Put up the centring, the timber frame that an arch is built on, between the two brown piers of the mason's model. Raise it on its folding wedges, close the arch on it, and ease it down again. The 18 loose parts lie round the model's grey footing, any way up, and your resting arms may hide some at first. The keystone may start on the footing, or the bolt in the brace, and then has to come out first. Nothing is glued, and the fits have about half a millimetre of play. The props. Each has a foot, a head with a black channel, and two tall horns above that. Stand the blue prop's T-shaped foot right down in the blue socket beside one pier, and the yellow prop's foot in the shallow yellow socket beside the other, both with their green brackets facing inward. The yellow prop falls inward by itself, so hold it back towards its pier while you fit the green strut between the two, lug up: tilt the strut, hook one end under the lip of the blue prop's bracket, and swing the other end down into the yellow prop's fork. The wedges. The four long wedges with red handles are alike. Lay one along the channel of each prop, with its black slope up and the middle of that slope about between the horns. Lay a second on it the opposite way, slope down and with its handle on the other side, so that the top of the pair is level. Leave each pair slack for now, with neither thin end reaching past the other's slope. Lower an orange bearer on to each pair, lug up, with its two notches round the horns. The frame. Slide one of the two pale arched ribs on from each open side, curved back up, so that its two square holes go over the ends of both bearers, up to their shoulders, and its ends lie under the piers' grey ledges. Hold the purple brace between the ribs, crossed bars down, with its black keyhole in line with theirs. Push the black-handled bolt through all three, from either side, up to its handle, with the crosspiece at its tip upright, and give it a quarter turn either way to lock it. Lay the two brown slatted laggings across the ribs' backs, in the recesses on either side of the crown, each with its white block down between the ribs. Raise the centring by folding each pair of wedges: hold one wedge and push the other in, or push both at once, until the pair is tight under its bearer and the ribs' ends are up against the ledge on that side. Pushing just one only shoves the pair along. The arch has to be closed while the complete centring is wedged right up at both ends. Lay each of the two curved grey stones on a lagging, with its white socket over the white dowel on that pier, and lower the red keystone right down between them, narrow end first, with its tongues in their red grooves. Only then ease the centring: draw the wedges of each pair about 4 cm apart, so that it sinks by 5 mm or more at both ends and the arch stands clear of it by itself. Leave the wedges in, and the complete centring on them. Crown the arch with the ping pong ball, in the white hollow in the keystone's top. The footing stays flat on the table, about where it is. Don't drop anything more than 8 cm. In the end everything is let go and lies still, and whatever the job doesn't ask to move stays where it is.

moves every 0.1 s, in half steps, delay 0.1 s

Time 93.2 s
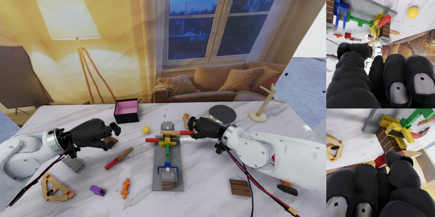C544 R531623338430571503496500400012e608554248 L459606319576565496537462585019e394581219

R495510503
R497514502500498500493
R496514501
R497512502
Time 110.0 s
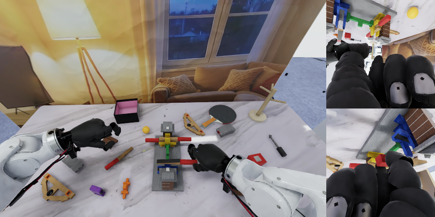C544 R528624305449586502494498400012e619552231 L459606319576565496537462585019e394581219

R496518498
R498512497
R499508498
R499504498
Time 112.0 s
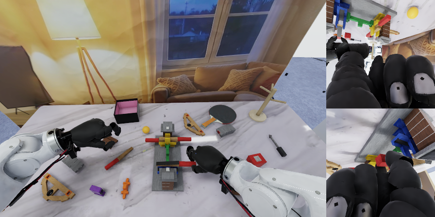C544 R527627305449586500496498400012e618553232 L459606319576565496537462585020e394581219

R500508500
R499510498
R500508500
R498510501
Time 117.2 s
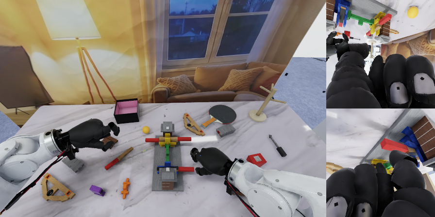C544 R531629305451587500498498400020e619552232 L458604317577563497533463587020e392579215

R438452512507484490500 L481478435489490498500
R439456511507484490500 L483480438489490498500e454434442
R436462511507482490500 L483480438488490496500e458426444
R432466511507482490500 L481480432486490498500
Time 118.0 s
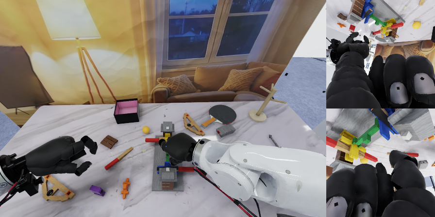C544 R505616308467594497523505403020e608553248 L451593294581558500517477596020e381558190

R430494513507482485500e448514547 L485482454490490497500
R427498515506482488500 L488484462493492497500
R427498515506480488500 L488486466493492497500
R430504513507480485505 L490488473494494499500
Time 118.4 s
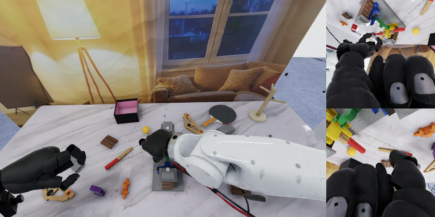C544 R490615310477597498536506407020e597555258 L448589285582557501511483598020e385557177

R429508514507482485505 L491490477496494498500
R430510513507482485500 L492490479496496498500
R432514514508482487500 L495494486
R432520514508482487500 L499498496
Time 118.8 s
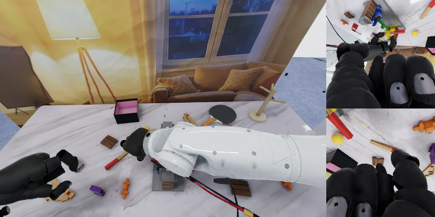C544 R476617312487599500549506413023e583555267 L446587280583556502507486599020e388556171

R435524512505484487500
R438528512505484487500
R438534512508484487500
R442538512506484488500e423516506
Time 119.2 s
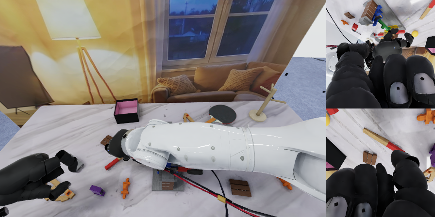C544 R462622314496600503561505421024e568555272 L446587280583556502507486599020e388556170

R444542511504484488500e424518500
R448544510504488488500
R454540508504490492500
R476524505502494496500
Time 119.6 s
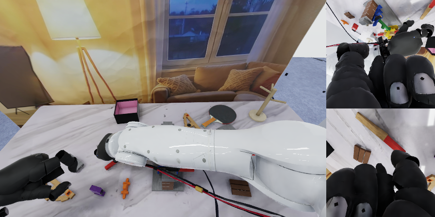C544 R451629316503600507569503428024e553557273 L446587280583556502507486599020e388556170

R485522506501496494500
R482524506502496496500
R478524501502496496500
R484522502501496494500
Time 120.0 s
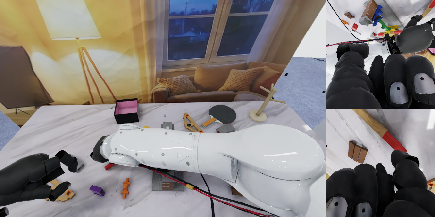C544 R447634317506599508572501431024e546558272 L446587280583556502507486599020e388556170

R490514503
R495512503
R500516503
R497516500
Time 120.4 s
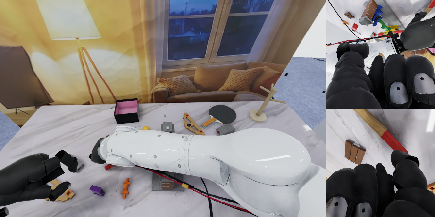C544 R445637317508599509573500432024e542559271 L446587280583556502507486599020e388556170

R497518500502498499500
R497516500
R500512500
R500506500
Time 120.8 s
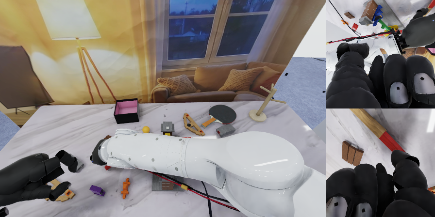C544 R444639317508599510574501432024e541561270 L446587280583556502507486599020e388556170

hold
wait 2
R498520501
R498536501500498500500
R502532499
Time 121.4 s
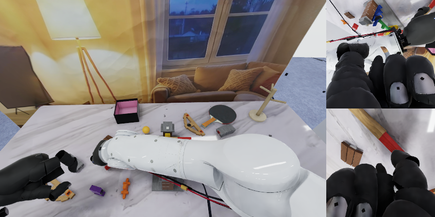C544 R444642318508599510574501433024e539562269 L446587280583556502507486599020e388556170

R503526500
R501524502
R503524500
R503518500
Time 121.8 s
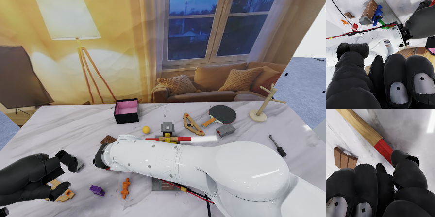C544 R444647318508599510574501433024e537564267 L446587280583556502507486599020e388556170

R501516502
R501516502
R501510502
R503510500
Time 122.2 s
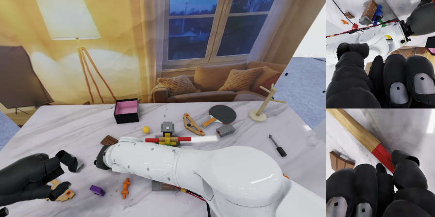C544 R444650318508599510574501433024e535565266 L446587280583556502507486599020e388556170

R501512502
R503510500
R500504500499498498490
R500502500500498500490
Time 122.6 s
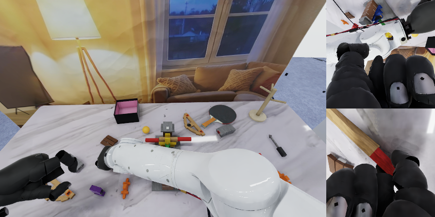C544 R445652318508599509574500433022e534566265 L446587280583556502507486599020e388556170

R500500503500500500490
R501500502500502500494
hold
hold
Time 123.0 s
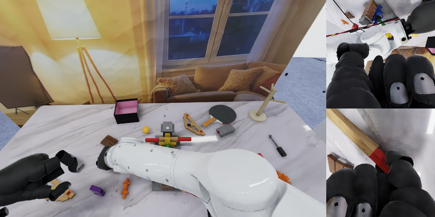C544 R445652319508599510575500433012e534566265 L446587280583556502507486599020e388556170

hold
R499500498500500500493
R499500498500500500493
R500500500500500500493
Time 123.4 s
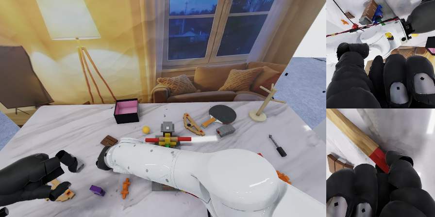C544 R445652318508599510574500433012e534567264 L446587280583556502507486599020e388556170

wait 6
Re508526487
Re510546473
R498502494493504505493
R495500493493504505493
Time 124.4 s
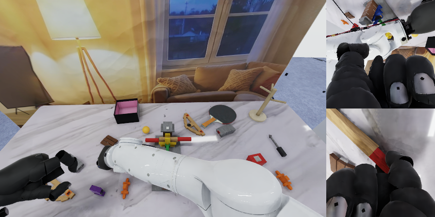C544 R445652319509599511575500434012e535571262 L446587280583556502507486599020e388556170

hold
hold
hold
Re499524481
Re495544462
